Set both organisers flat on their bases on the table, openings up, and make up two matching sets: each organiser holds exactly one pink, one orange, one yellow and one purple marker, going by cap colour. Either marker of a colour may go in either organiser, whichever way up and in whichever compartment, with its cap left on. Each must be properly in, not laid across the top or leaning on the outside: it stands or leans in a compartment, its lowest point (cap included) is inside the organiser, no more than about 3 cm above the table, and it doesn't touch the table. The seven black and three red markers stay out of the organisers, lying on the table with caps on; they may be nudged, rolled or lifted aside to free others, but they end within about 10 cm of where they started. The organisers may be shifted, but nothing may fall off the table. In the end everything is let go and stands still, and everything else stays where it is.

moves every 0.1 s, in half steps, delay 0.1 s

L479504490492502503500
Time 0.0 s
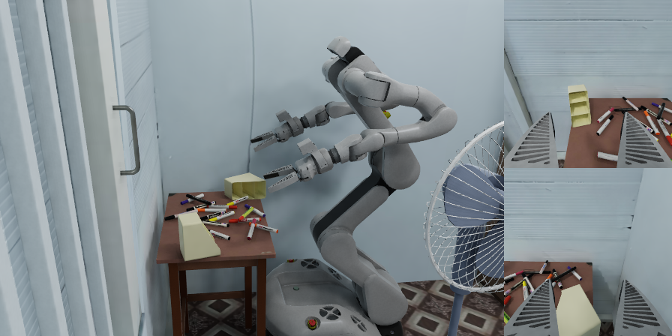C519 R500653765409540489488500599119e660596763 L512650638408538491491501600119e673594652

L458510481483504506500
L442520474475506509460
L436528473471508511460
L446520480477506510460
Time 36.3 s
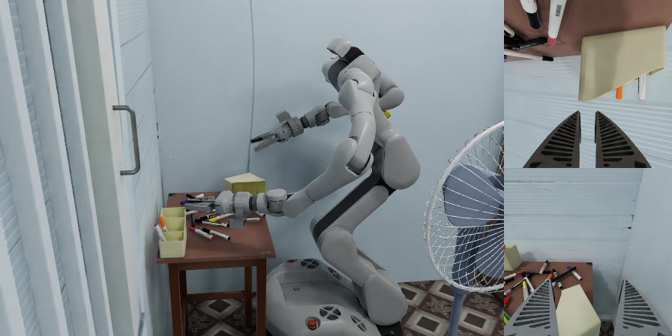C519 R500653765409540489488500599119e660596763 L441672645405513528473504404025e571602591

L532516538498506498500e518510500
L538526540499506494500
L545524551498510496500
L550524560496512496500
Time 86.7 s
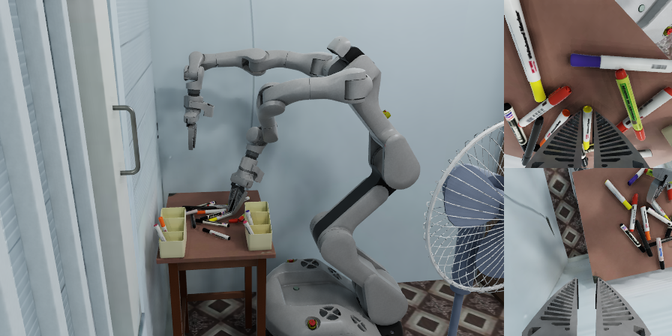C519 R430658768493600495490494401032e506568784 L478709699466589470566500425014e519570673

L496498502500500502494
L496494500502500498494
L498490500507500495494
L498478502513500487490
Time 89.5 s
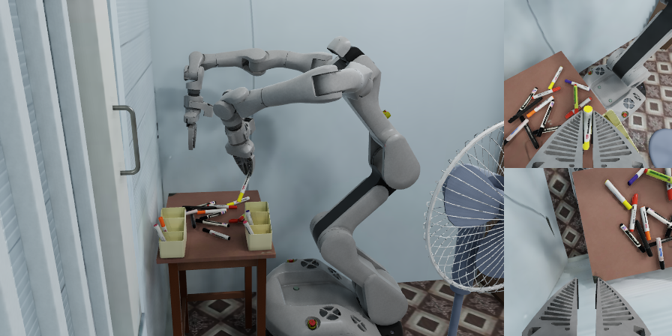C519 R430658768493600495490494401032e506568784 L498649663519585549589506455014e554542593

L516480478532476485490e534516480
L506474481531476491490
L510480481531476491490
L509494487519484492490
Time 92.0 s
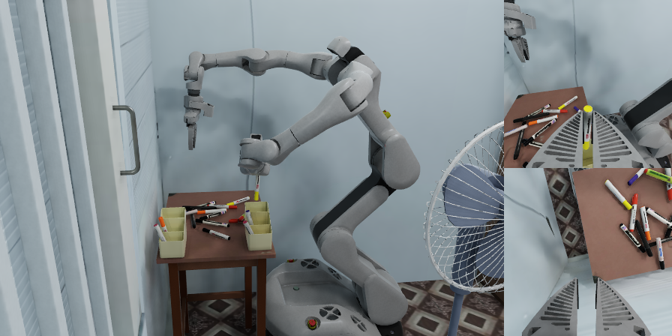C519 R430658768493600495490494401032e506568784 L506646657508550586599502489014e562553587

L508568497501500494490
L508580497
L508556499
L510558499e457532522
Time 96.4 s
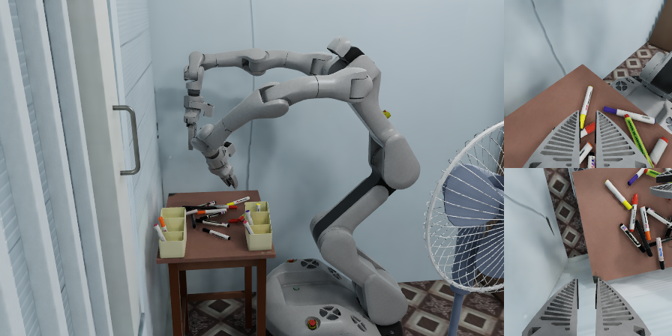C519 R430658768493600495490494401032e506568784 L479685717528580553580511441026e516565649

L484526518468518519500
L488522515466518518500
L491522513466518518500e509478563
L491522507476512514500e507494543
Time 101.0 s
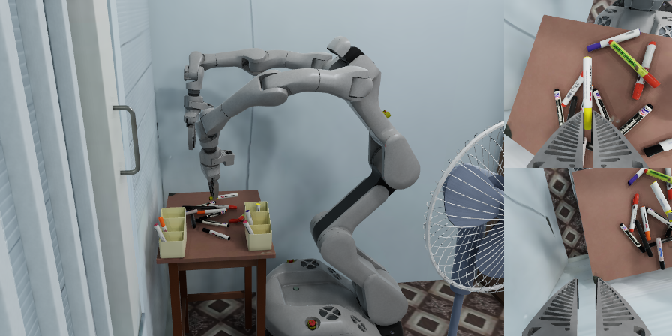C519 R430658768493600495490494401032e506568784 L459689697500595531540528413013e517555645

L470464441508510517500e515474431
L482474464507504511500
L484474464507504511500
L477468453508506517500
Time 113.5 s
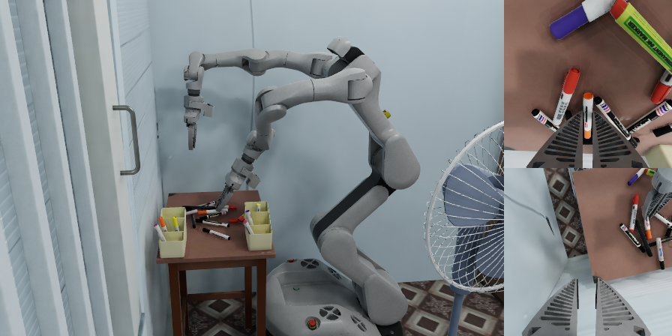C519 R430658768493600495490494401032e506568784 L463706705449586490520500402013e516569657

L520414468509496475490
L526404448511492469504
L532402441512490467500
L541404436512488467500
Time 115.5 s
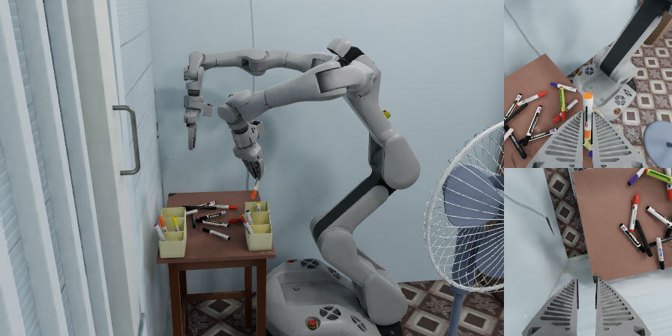C519 R430658768493600495490494401032e506568784 L507652658525587543583504444013e555540593

L514494465523468488500e543518474
L501490468525470493500
L497490470525470495490
L504498480515482496490
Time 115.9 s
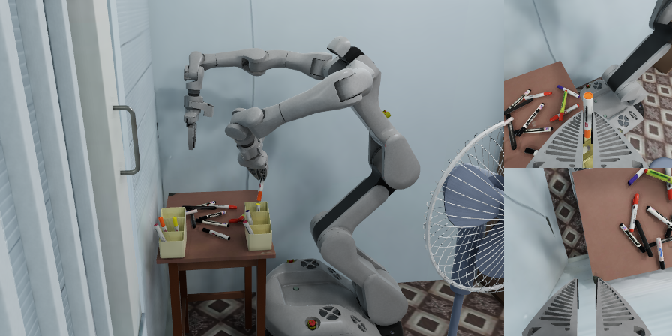C519 R430658768493600495490494401032e506568784 L510650652521576562593504464013e563544588

L506502485515484496504e511508495
L502502484519482496500e504508498
L490496479516482500500
L491494489508490501500
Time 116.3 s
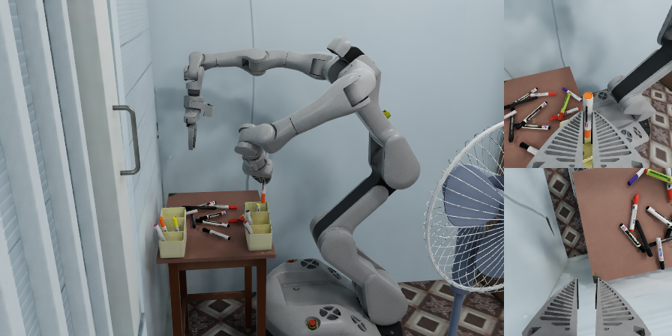C519 R430658768493600495490494401032e506568784 L511651649515567572597503477013e566548586

L501502492506494499500
L501504492508492497500e487500505
L503508490510490497500e485502504
L493500489508492501500
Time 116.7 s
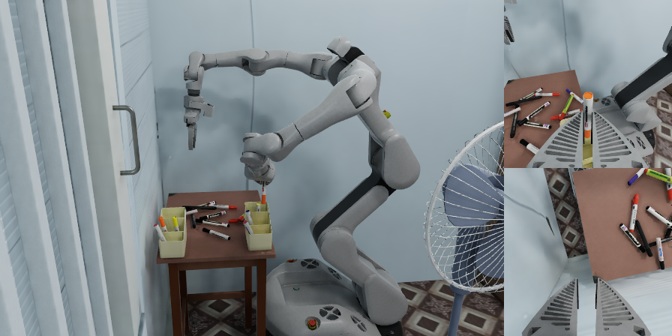C519 R430658768493600495490494401032e506568784 L512652647511562577599501484013e567550586

L493500491510492501500
L499504494508494499490
L502504496502498500504
hold
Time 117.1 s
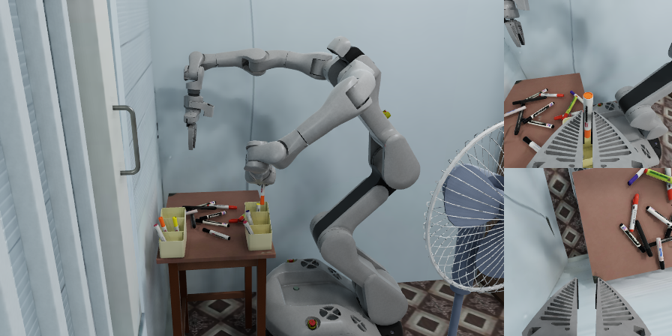C519 R430658768493600495490494401032e506568784 L511652646508558581599502489013e566551586

hold
hold
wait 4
L498520500498496500500
L498540500494494499500
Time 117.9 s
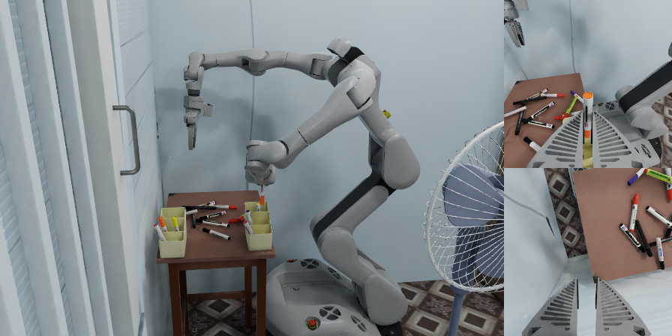C519 R430658768493600495490494401032e506568784 L510653645507559581599503489013e566552586

L502562498496496498500
L500570496
L504554496
L508556499
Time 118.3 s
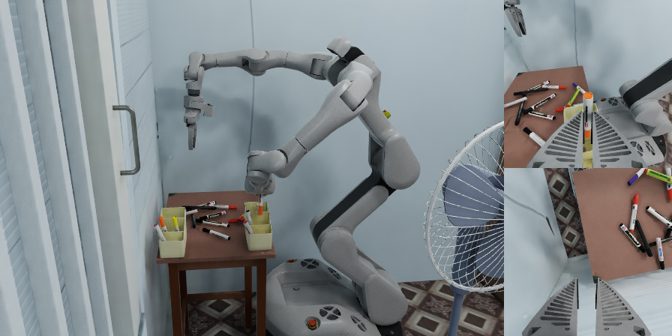C519 R430658768493600495490494401032e506568784 L510665644505561579600502492013e560556587

L498564498
L504554498
L508556499
L500560500
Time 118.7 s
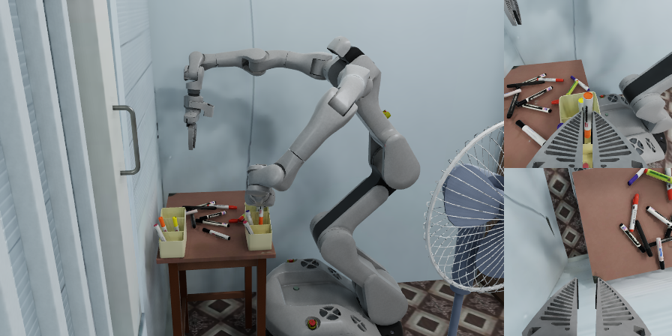C519 R430658768493600495490494401032e506568784 L509675643505561579600502492013e553563590

L504558500
L508546501
L504524502502500500520
L502508504502500500520
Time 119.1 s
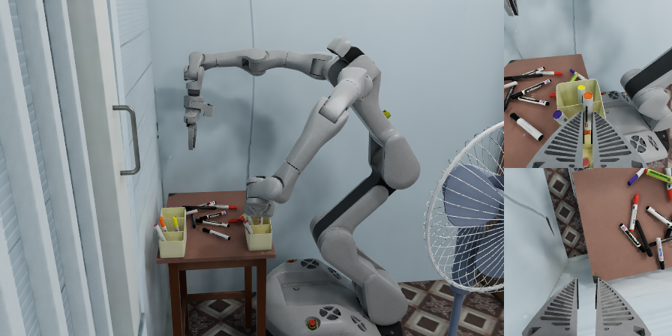C519 R430658768493600495490494401032e506568784 L509683643505561579600502492016e549570593

L497482492500500500513
L496462479
L489436475
L482418478
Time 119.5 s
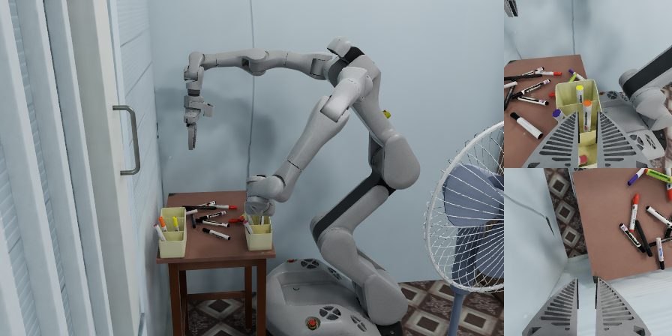C519 R430658768493600495490494401032e506568784 L510680641506561579600501491031e550568592

L474432517
L470458551
L475472568
L482484571500498498500
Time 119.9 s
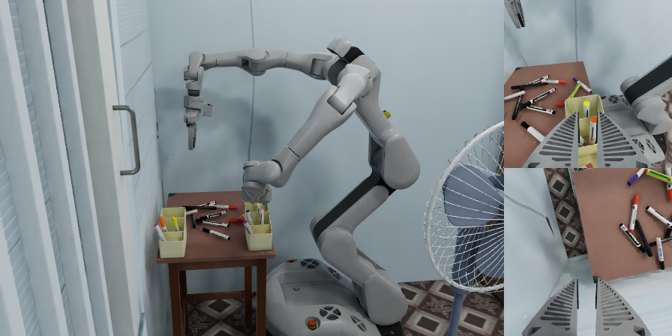C519 R430658768493600495490494401032e506568784 L506669645505561579600501492031e554559590

L488494573498496496500
L493502570499496494500
L497506570495490487500
L502514573492482479500
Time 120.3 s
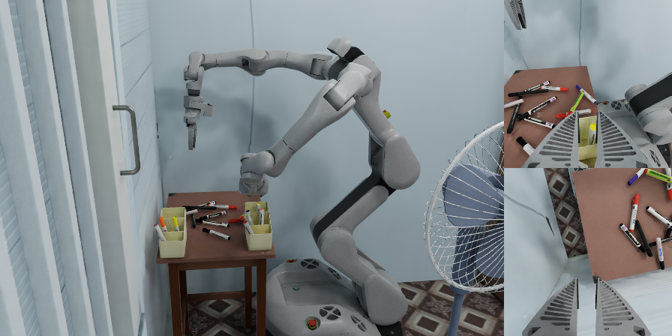C519 R430658768493600495490494401032e506568784 L504669659504561579600498496031e553555591

L500506554494484483500e513488493
L504510553494484485500e519492490
L512524558490476481500
L514516542492484485500
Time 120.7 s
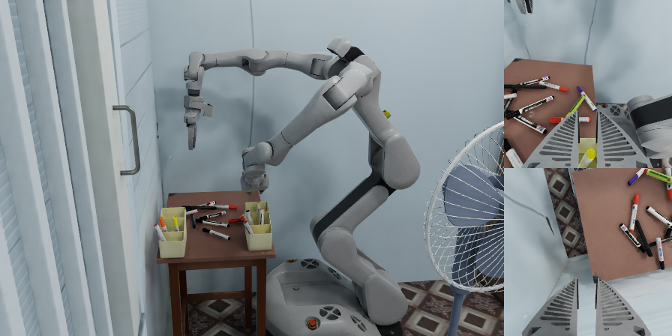C519 R430658768493600495490494401032e506568784 L504672671502565576598486510031e555552590

L514514540489482489500
L515524552485474488500
L526530557483470490500
L529534553483470494500e513508491
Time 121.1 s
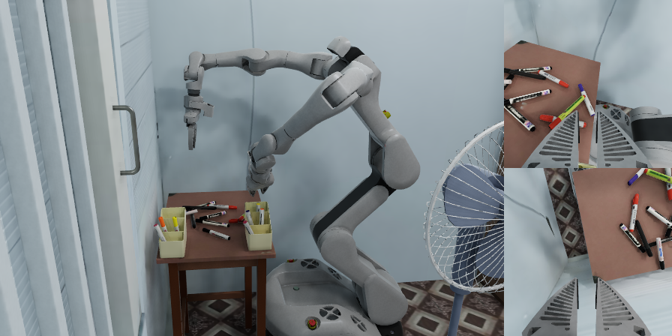C519 R430658768493600495490494401032e506568784 L506677680495572569594479528031e556549590

L529536545482470502500e517522488
L536540540483470506500
L537538534487472511500
L533536530488474515500
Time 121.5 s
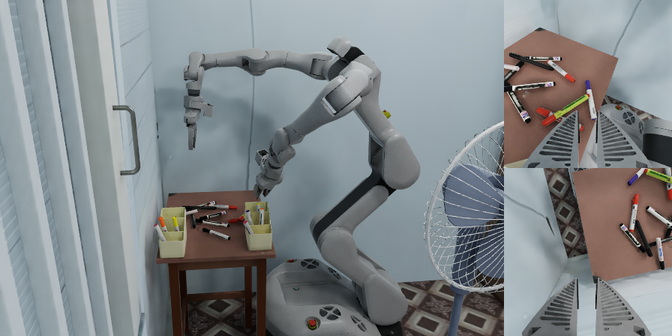C519 R430658768493600495490494401032e506568784 L509685689474580555585491552031e557553589

L530526519493484507500
L526524521500494502500
L508522517
L508524515500498502500
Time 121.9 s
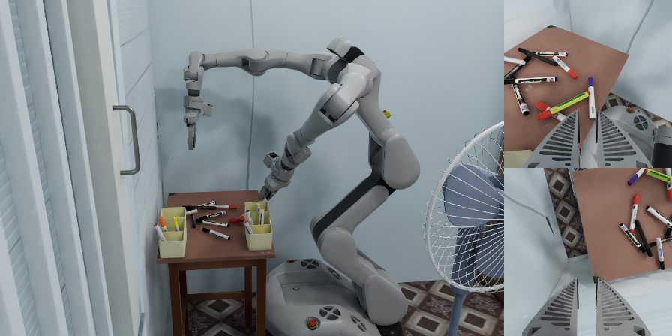C519 R430658768493600495490494401032e506568784 L512690691466580550581497559031e555558589

L505520511
L507518511500498500500
L503514508
L505512509502498500500
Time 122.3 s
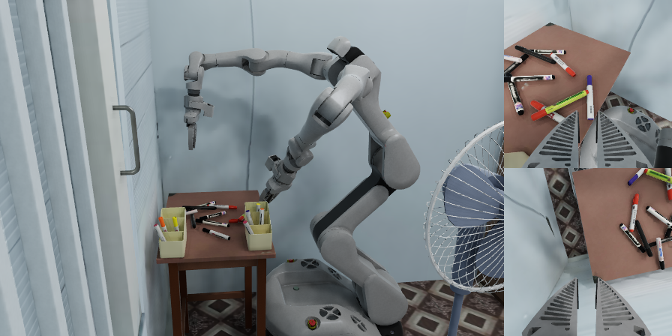C519 R430658768493600495490494401032e506568784 L513693692465580548580499560031e551562591

L503512508
L501512508500498502500
L499510506
L503504506
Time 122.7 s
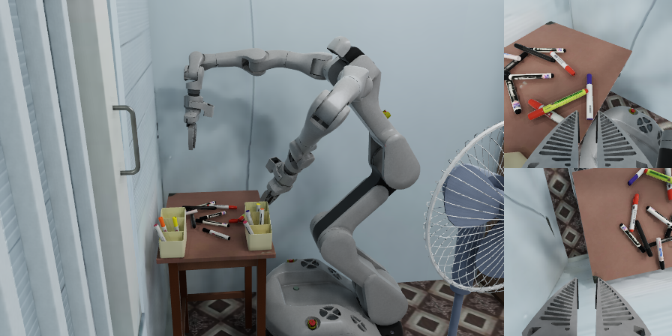C519 R430658768493600495490494401032e506568784 L513695693463580548579500561031e549564592

L500500504
hold
hold
hold
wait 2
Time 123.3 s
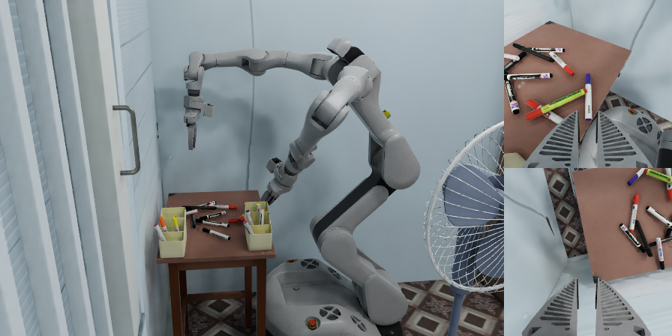C519 R430658768493600495490494401032e506568784 L514696694463580548579500561031e548566593

hold
L495524512504500504500
L491546523505498507500
L500556522
L504552519
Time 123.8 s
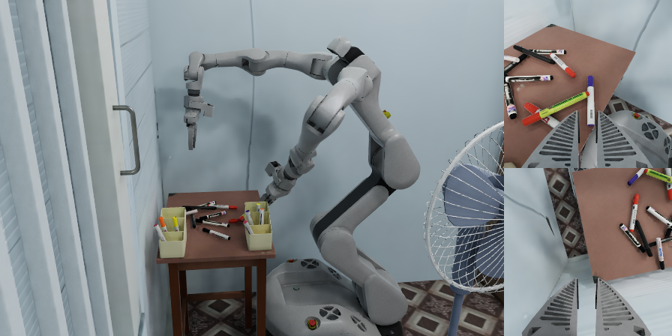C519 R430658768493600495490494401032e506568784 L511701696460577549578501562031e546570595

L503538512
L503526506
L504516504e500516502
L502512502e502514500
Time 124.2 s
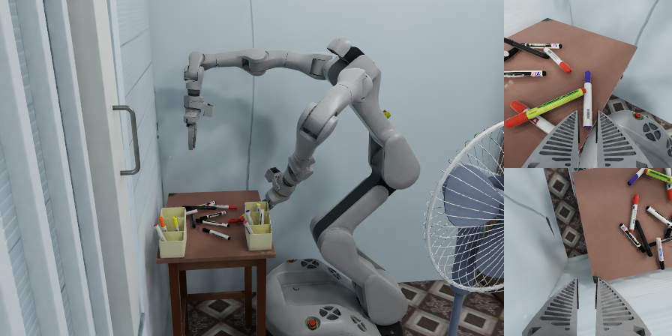C519 R430658768493600495490494401032e506568784 L510707699460577550579501562031e542576599

L506510497498500500477
L504506496498502500477
L504502498500502500491
L504502498500502500495
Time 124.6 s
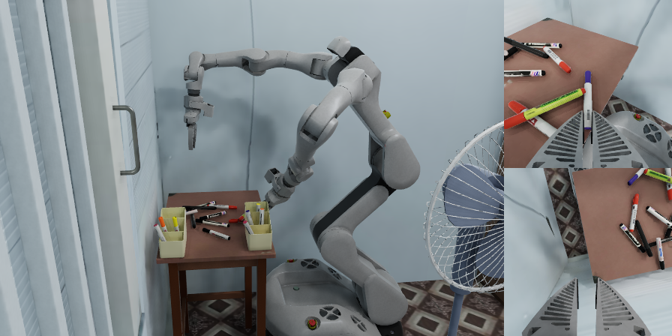C519 R430658768493600495490494401032e506568784 L511708699460577550579501562013e542577599

L515500506498500500495
L528498517498500500495
L519474514500506502490
L496450504497510506490
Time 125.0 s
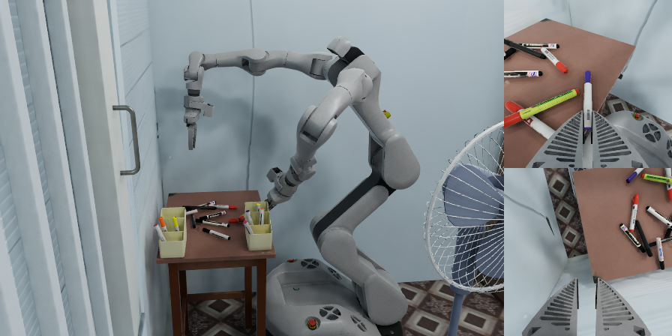C519 R430658768493600495490494401032e506568784 L513707701460577549579502561013e542577599

L450432483492516517504
L423428470489524525500e529438471
L417442463489522525500e533448473
L426456460490516521490
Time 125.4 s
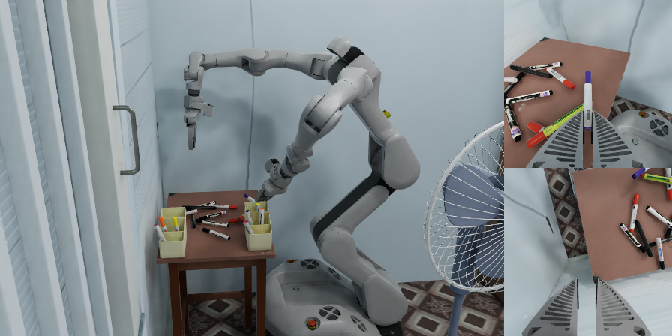C519 R430658768493600495490494401032e506568784 L505695698458575551585514550013e545568595

L434464461488514519490
L453476471493508513504
L455478471493508513500
L447476464490512515500
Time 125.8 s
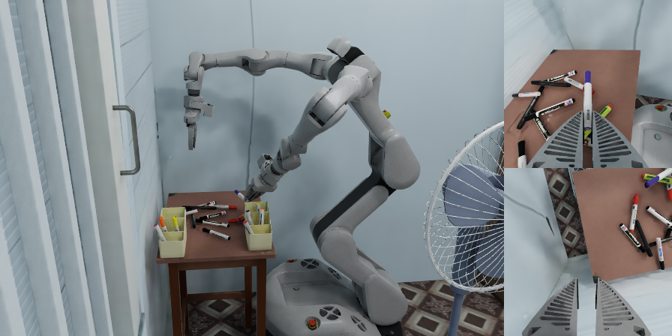C519 R430658768493600495490494401032e506568784 L494689691454573551587527540013e548561593

L436468459488514517490
L455476471491508511490
L455476471491508513504e517488490
L450476460488514515500e521488488
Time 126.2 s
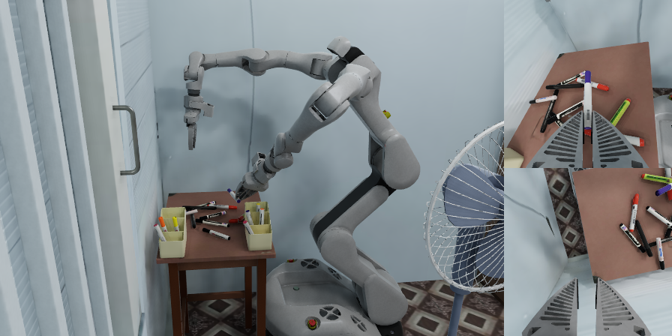C519 R430658768493600495490494401032e506568784 L484684686451572550587538531013e550557592

L441476449486512517500
L457480469493508511490
L461476472491510511490
L454474461486512515504
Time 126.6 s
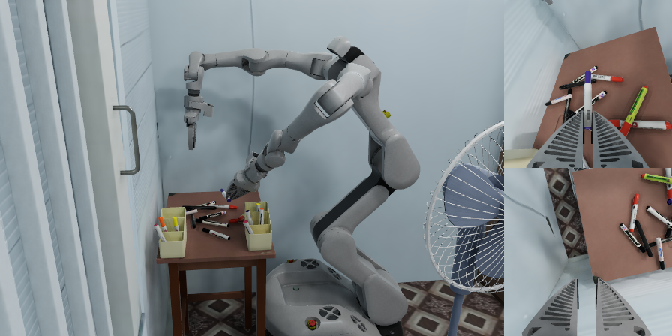C519 R430658768493600495490494401032e506568784 L475681678449572548586547520013e553554591

L443468454486512519500
L445468454484514516500
L445468452482516516490
L448468456484514516490
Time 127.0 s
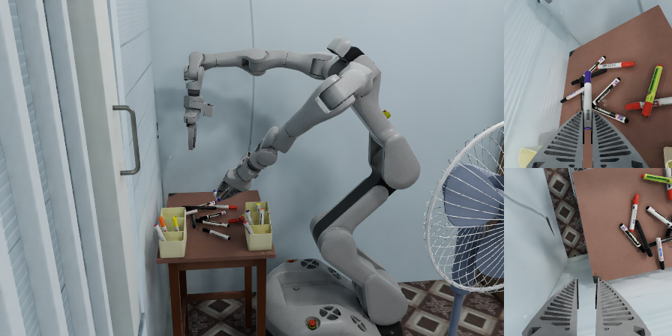C519 R430658768493600495490494401032e506568784 L466676669446571545581557508013e554551591

L452470457484514516504
L453468455480516518500
L460472462482514514500
L460470462482514514490
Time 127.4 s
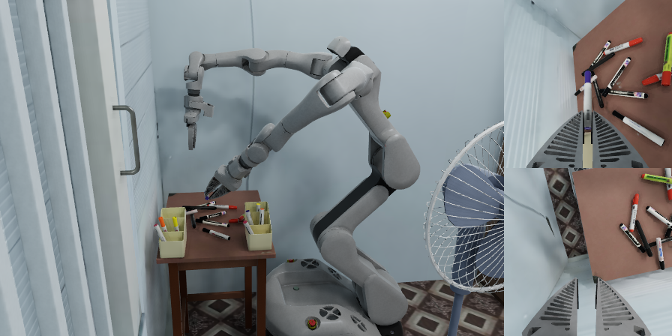C519 R430658768493600495490494401032e506568784 L457671660442570542574566492013e555547591

L456468455478516518490e508492497
L465474466482512514504e511496495
L467474466483512512500
L462470460474518515500
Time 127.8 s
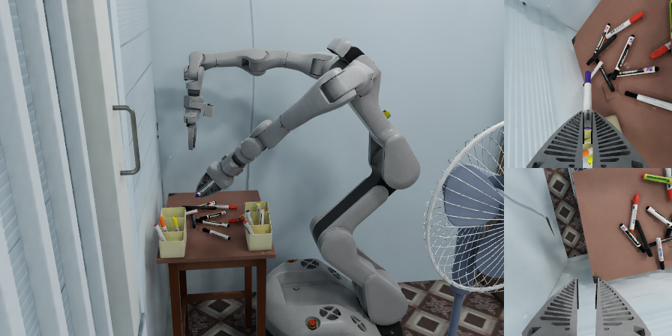C519 R430658768493600495490494401032e506568784 L449666652438569538566572476013e555545591

L456464455470520519490
L460464460470520519490e504486500
L466466464470520517504e506490499
L467468466470520515500
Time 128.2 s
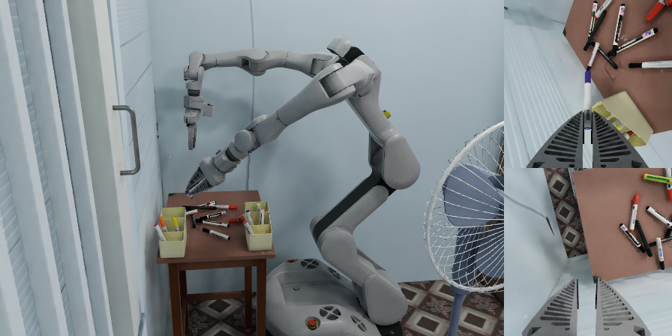C519 R430658768493600495490494401032e506568784 L441660644434568532552572453013e555542592

L471470473470520515500
L472470477468520515490
L476472481468520515490e502490502
L476470481468520515504e504494500
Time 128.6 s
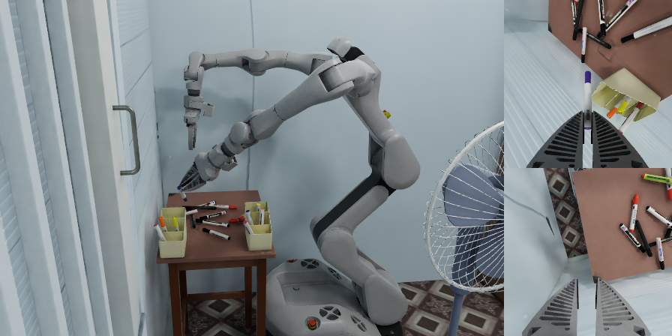C519 R430658768493600495490494401032e506568784 L434653639431567526533562429013e555538594

L483480486468520513500
L487482491469520511500
L486480497469522511490
L486478501468522513490e498492504
